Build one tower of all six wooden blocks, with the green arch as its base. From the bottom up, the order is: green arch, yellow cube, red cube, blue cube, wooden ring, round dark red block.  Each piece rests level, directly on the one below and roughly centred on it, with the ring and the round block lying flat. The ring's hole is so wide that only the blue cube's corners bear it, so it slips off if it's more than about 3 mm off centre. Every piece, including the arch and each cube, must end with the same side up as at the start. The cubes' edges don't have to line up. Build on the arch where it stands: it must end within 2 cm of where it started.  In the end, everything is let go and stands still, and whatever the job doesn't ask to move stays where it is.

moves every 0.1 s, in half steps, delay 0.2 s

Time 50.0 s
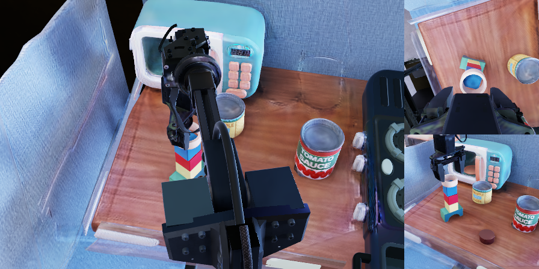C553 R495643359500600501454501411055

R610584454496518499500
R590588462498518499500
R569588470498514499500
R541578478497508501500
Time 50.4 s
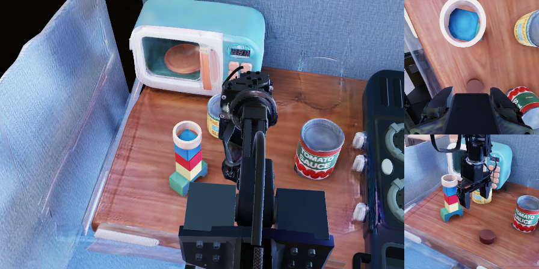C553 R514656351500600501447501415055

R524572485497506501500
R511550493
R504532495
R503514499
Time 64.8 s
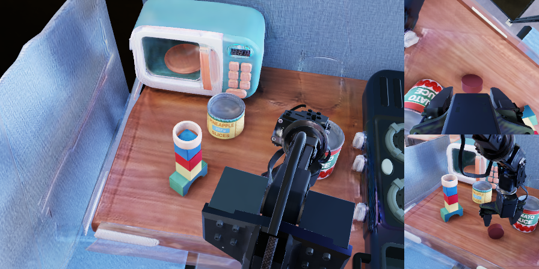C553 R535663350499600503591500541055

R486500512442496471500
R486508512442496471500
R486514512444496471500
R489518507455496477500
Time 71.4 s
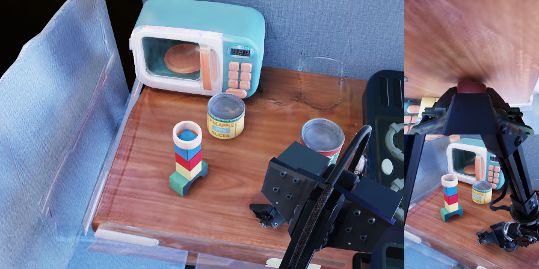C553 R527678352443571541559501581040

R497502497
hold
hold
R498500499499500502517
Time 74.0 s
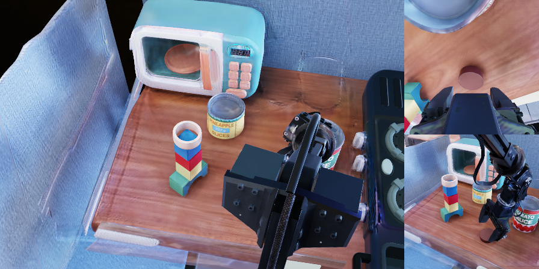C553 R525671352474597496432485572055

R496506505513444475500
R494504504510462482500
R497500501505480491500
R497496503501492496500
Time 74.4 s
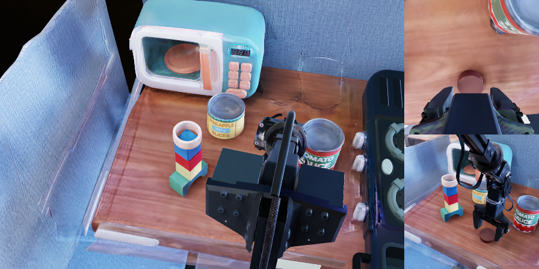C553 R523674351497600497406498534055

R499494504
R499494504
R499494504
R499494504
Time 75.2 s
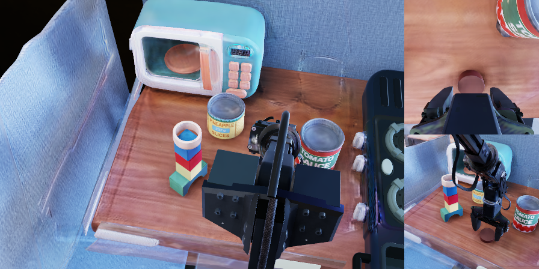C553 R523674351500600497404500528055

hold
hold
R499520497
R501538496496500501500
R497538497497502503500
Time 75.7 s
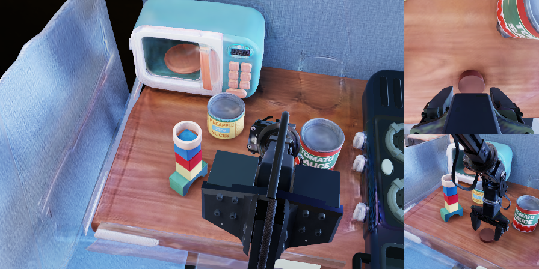C553 R523674352500600498404500528055

R495532496498504506500
R495524496499504504500
R497520495
R498516493
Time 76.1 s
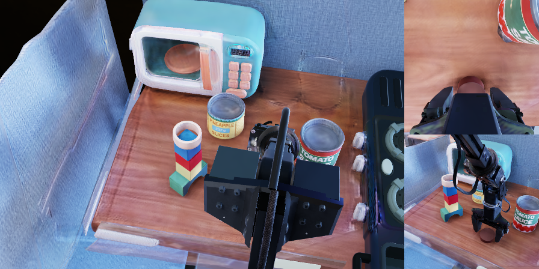C553 R523677353501600500404500528055

R498512493
R497510497
R499510497
R499510496
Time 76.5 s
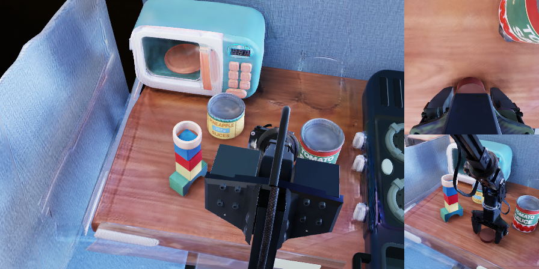C553 R523678352501600500404501528055

R499506497
R499504497
hold
hold
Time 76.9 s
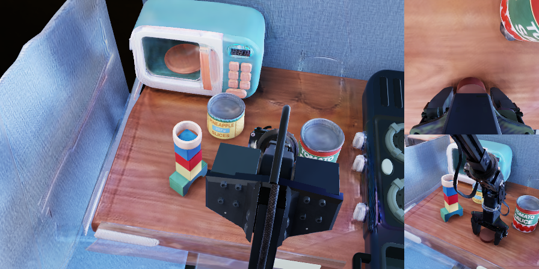C553 R523679352500600500404500528055

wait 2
R502500501500500500460
R500500500500500500460
R500500500500500500460
R500498500500500500460
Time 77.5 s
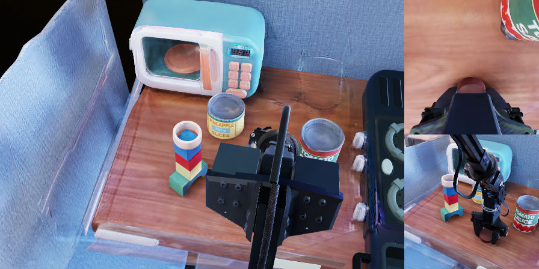C553 R523679352500600499404500528041

R500498500500500500460
R500500500497500501460
R502472507502500501490
R502444513
R499408510503494497490
R497378510506486496490
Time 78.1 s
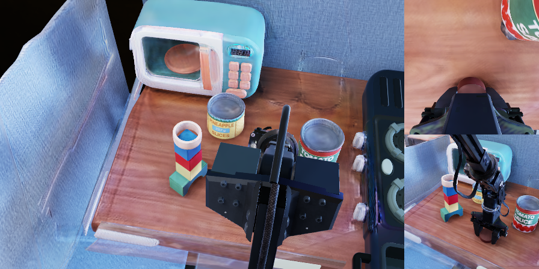C553 R522679351499600498404500528041

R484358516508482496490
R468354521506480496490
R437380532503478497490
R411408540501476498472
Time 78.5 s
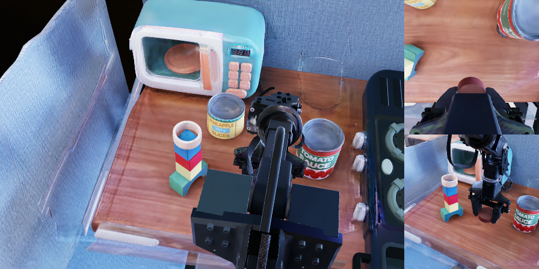C553 R520657352498600496403499522035

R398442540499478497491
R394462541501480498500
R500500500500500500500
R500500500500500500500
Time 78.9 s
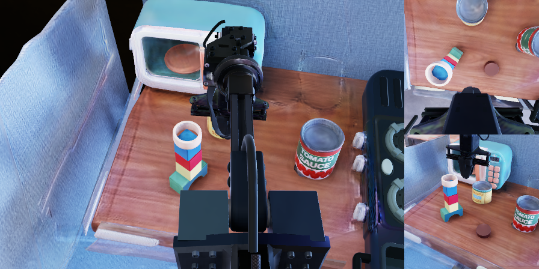C553 R503639360498600500400498508000

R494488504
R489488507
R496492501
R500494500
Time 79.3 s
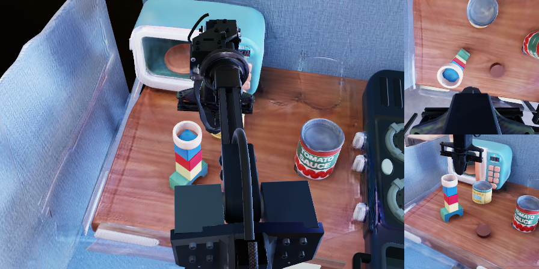C553 R501639361498600499400498507000

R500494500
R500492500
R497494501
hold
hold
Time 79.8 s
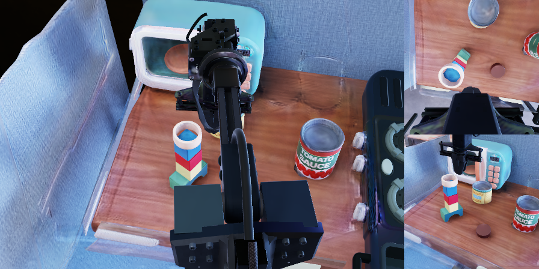C553 R501639361498600499400498507000

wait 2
R514498490498494499540
R528496480494488500540
R554522478498462499540
R576548479504438499526
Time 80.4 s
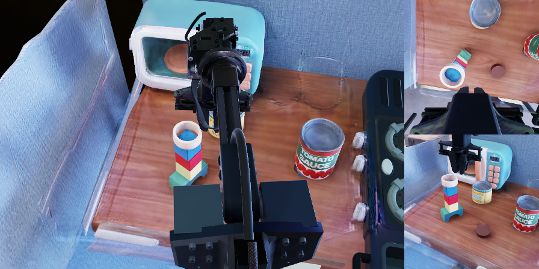C553 R501639361498600498400498503020

R577582477503420499512
R569602476499406497500
R549608478496412499500
R533604483496422499500
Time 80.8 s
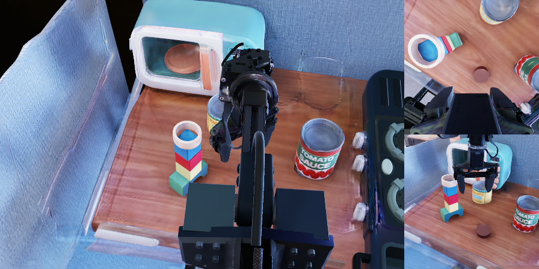C553 R511647356499600498409498459055

R519592487496444499500
R509576490496464499500
R507552492498480499500
R507538492497492501500
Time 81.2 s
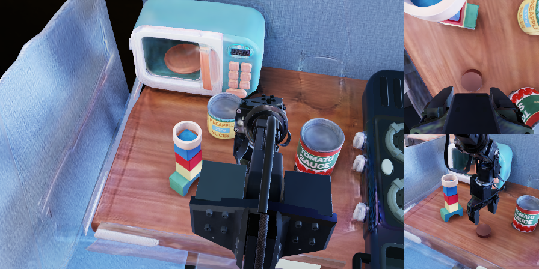C553 R518665352501600501447501415055

R506522496
R504512495
R504508495
R503508497
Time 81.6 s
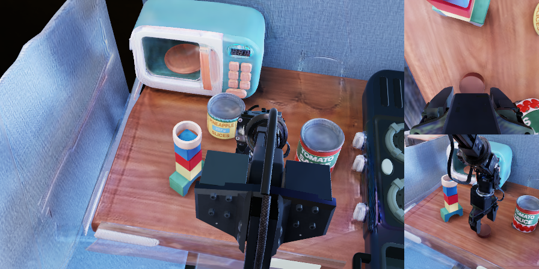C553 R519672351501600500455500410055

R505506497
R503506497
R503506497
hold
hold
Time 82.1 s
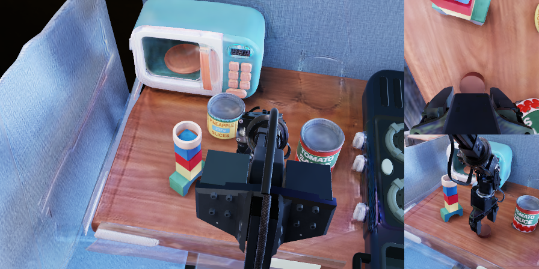C553 R519672351501600500455500410055

hold
hold
R500512500
R502524501
R501528498
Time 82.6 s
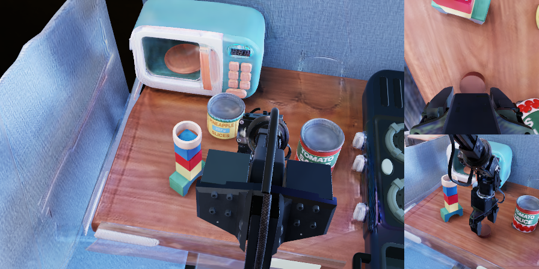C553 R519673351501600500455501410055

R501524498
R500516500
R498512499
R500506500
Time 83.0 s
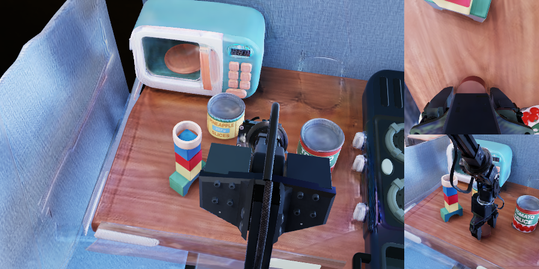C553 R519678351501600500455501410055

hold
hold
hold
R500500500501498498460
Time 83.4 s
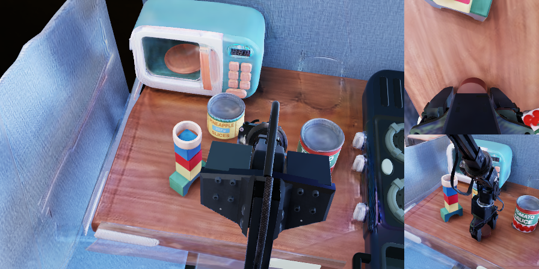C553 R519679351501600500455500410055

R498500499499498497460
R498500499498500499460
R500500500500500500460
R500500500500500500460
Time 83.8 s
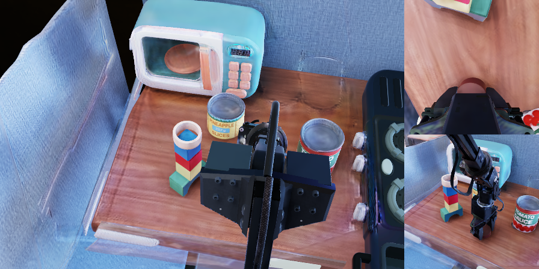C553 R519679351501600500455501410042

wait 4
R503486505
R504472512504500499490
R504472514507500498490
R503476505
R501484503
R501486504
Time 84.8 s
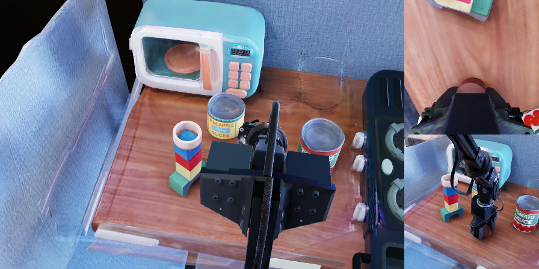C553 R519679351501600499456500410042

R501490503
R503488505
R501488504
R501490504
R501492504
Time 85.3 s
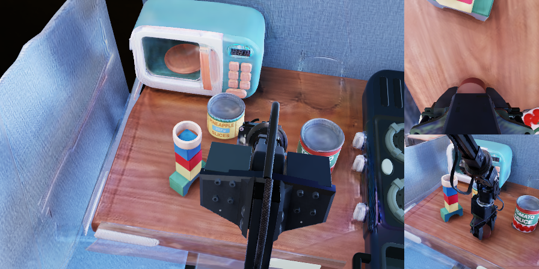C553 R519678350501600499456500410042

R501494503
hold
hold
hold
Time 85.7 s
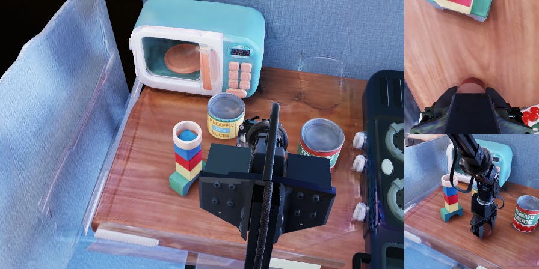C553 R519677351502600500456501410042

hold
R501490498
R500480500
R499456502500504500490
R499436502502506501490
R490416505504504499490
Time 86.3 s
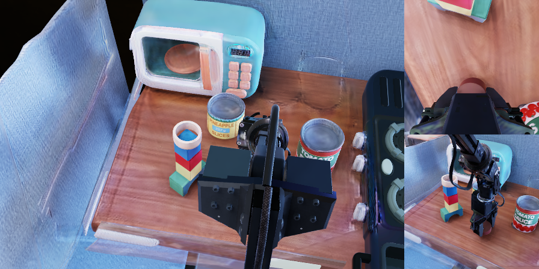C553 R519674350501600499456499410042

R481404506504506499490
R471402512504506501490
R462404515504506501490
R445418520504506499490
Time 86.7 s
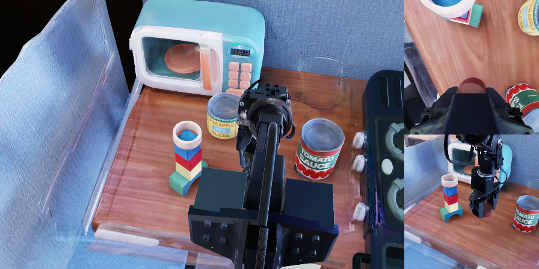C553 R518658351501600498451499413042

R431430524504506499490
R415460529500504500490
R405484532496502499490
R414512531498500499490
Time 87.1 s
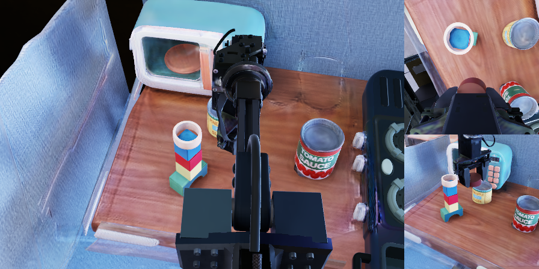C553 R508641356501600500444501417042

R428532527500498500490
R461544510496498501490
R485546495494496500490
R495532496
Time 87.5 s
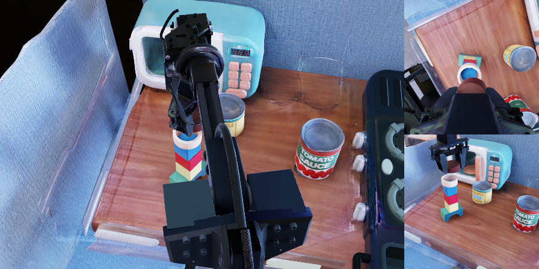C553 R494640360502600500443501418042

R496520499
R496514501
R496514501
R496514501
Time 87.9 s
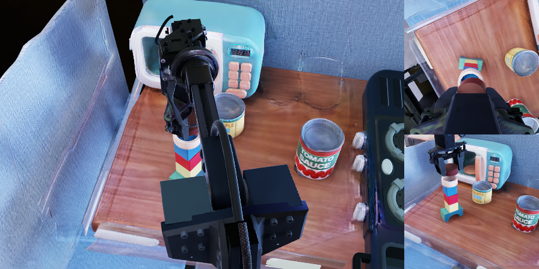C553 R493642361502600500443501418042

R497514501
R496510501
R496506499
R497504501
hold
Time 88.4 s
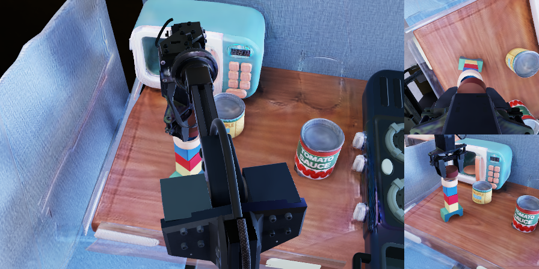C553 R493643361502600500443501418042

hold
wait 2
R496498499503502503490
R488496498506502506490
R492506498503500505490
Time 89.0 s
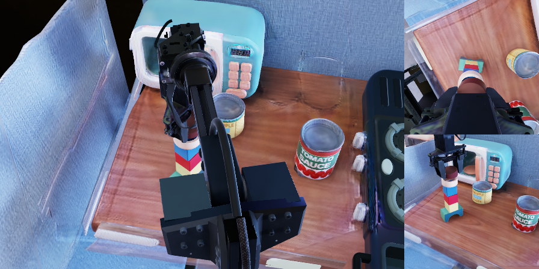C553 R492644361502600500443501418042

R497516497497500501490
R499514497
R499508497
R499504497
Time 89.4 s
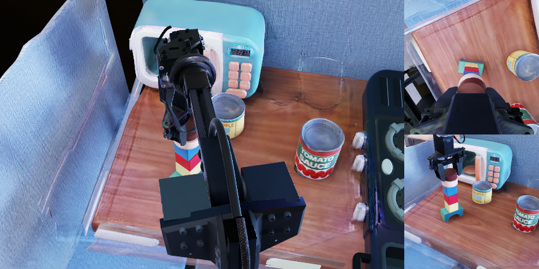C553 R492646361501600501444501417042

hold
R499504497
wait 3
R500502500497500501515
R500502500497500501515
R498502499500500500513
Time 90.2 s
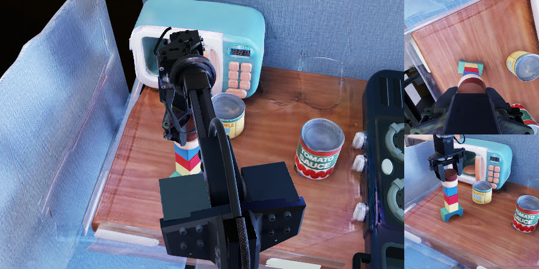C553 R492646361501600501443502418042

hold
R501496503
R501496503
R501496503
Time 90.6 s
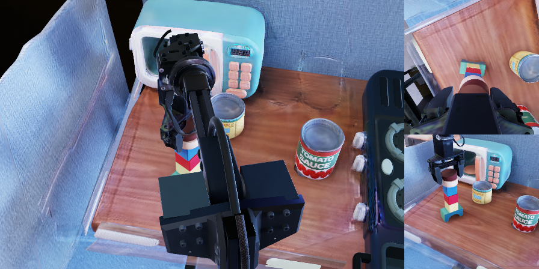C553 R491647361500600500443500418055

R501462504504500501500
R500428506508500502500
R523420488
R545418473503500499500
R556446457
R563478449498504499500
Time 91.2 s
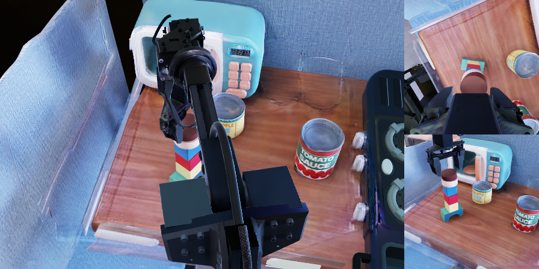C553 R493639359500600500444500417055

R547488459
R534492473
R518494485
R509494490
